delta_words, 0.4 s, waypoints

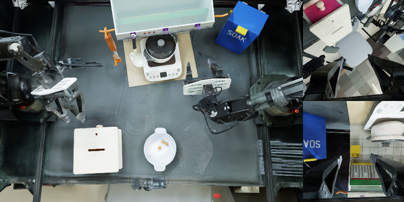R 168 724 278, -10 47 88, -99 3 -13, 63. L -210 599 71, 40 64 -66, 83 -56 -4, 54. Camera 870, 0 98 20, 100 0 0

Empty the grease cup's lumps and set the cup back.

done
